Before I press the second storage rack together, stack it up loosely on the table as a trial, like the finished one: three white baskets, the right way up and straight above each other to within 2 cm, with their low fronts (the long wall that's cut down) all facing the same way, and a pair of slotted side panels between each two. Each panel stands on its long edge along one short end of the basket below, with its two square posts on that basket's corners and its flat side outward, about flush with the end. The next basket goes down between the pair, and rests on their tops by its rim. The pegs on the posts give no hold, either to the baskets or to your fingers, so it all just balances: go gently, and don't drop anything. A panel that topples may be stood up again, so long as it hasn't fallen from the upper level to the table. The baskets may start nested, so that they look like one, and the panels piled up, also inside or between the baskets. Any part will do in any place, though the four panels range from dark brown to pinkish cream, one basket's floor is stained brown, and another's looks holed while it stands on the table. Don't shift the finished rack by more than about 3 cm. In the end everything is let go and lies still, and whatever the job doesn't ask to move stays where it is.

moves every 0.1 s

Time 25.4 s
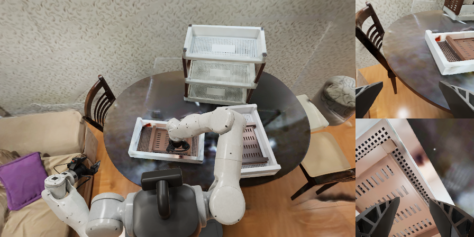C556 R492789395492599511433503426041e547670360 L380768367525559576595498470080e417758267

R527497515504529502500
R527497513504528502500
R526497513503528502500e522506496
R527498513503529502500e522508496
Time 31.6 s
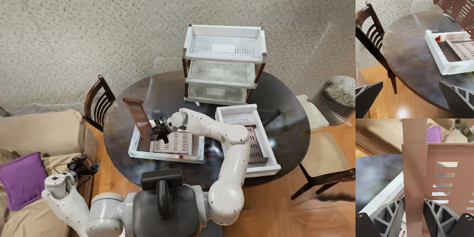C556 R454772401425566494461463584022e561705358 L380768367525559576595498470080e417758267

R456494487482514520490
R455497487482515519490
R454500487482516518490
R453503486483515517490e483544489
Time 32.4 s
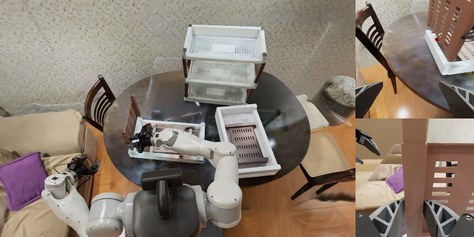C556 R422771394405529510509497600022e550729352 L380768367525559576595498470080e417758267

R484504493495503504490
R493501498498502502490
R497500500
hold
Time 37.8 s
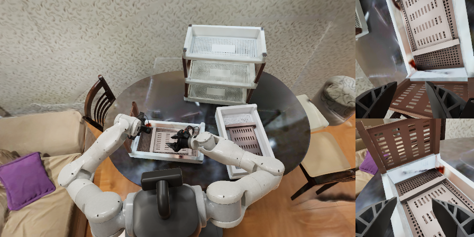C556 R487775398424554537552516584049e594718326 L447750409505587548459546421040e390719327

R571505500490518491500 L521514518494521520500
R570504499491518491500 L520516516493521519500e524475531
R570500501492518491500 L515521514493521518500e522477525
R571500501491518491500 L513523513494523517500
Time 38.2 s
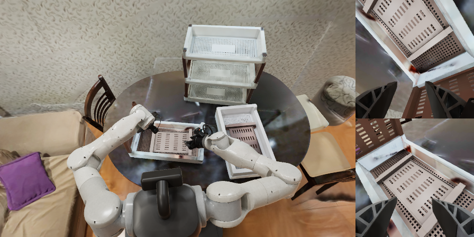C556 R514776399442568546573518565049e602708316 L455758415495592539426523437040e399711339

R571500501491519490500 L509529509493524515500
R571499501492520490500 L507532507492525513500
R569498499493520490500 L502537503492525511500e508490507
R569498498493520489500 L499540501493526508500e503490504
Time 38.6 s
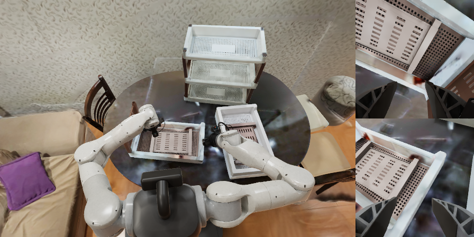C556 R542777399467580550591513540049e606699308 L458772417493595531405504468040e404709343

R565497498493520490500 L490541498495526506500
R562496498493519491500 L488543495496525504500
R552497499495516492500 L486540492496520502500
R542497499497513493500 L488535490497517500500
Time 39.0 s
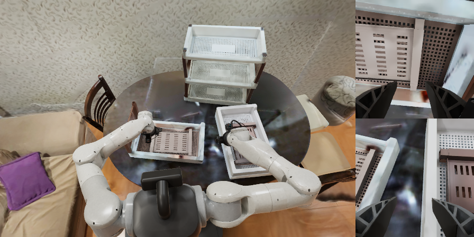C556 R565777399490587548599503515049e607695305 L455787415500596527400499502040e401711341

R526497499498508496500 L490522493498511499500
R516497500499505497500 L493515494498505499500
R507498501 L498506499
R502498501 L498503499
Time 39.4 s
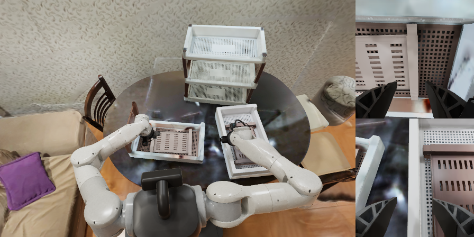C556 R570776399496588547600500509049e608694304 L453792414503597526400500510040e399712339

R500498501
R500498501
R500498501
R500498502
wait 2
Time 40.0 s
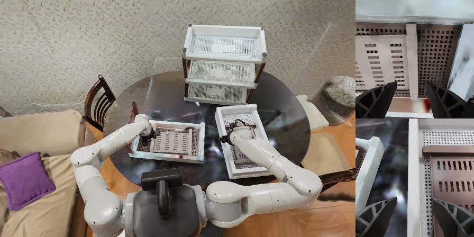C556 R570776399496588547600499509049e608694304 L453792414503597526400500509040e399712339

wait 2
L500508502
L500515503
L501526504500499501500
L502532507500498501500
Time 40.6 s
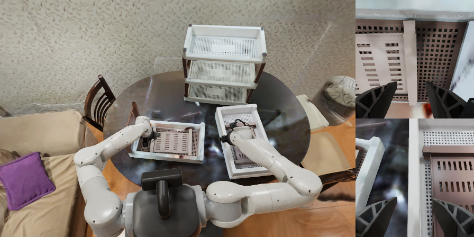C556 R570776399496588547600500509049e608694304 L452799416502596526400500509040e402715339

L502534506499498500500
L501532506499497500500
L500526505
L501520504
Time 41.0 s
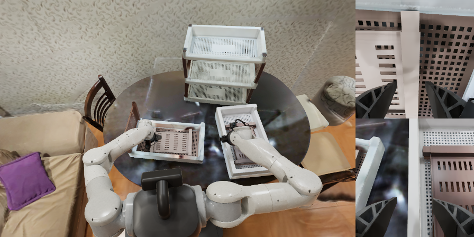C556 R570776399496588547600500509049e608694304 L453810418501597526400500506040e408720341

L500514504
L500510503
L501505501500500500460
L501502501500500500460
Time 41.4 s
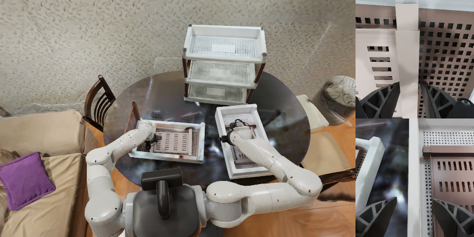C556 R570776399496588547600500509049e608694304 L453814419501597525400500506024e410721341

L501500501500500500473
L501500501500500500479
L500500500500500500479
L500500500500500500479
L501496500
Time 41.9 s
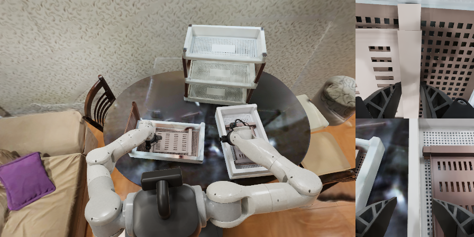C556 R570776399496588547600500509049e608694304 L453814419501597525400500506022e410721341

L501492500
L500487501
L501483503
L501479504
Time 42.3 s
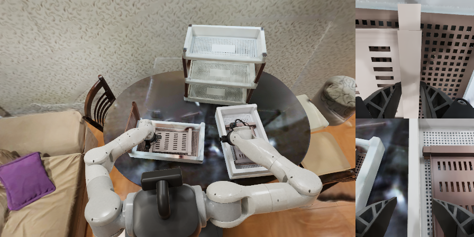C556 R570776399496588547600500509049e608694304 L452810418501597524400499506022e409719341

L502477503
L501479503e493486502
L502483503e494487503
L500490503
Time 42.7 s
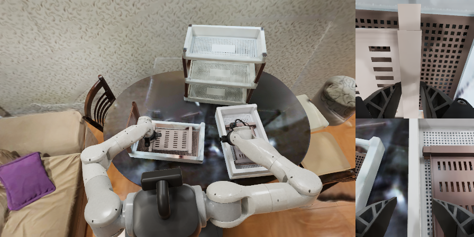C556 R570776399496588547600500509049e608694304 L453804418501597525400499506022e407715342

L500495502
L500498501
L501498502
L501498502
L501497502
L501498502
L501498501
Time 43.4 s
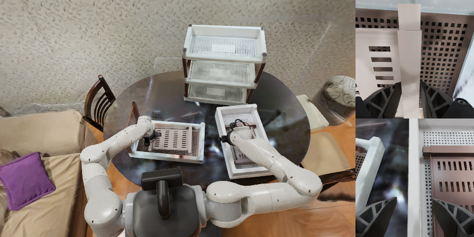C556 R570776399496588547600500509049e608694304 L453803419501597525400499506022e406715342

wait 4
L506496500499498497490
L512492501498496494490
L523483499495492489490
L532476496493489484490
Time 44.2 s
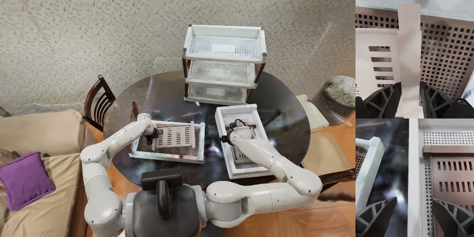C556 R570776399496588547600500509049e608694304 L460798418511597520401512497022e407715342

L539471492489487481490
L540471486486486481490
L540472482484486481490
L539474478482487482490
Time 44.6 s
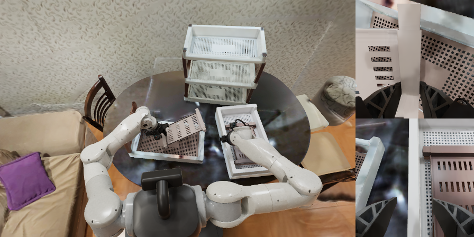C556 R570776399496588547600500509049e608694304 L476786412536593506411536472022e408714343

L538478475481487483490
L537480473480486483490
L536482471479486484490
L536484471479487485490
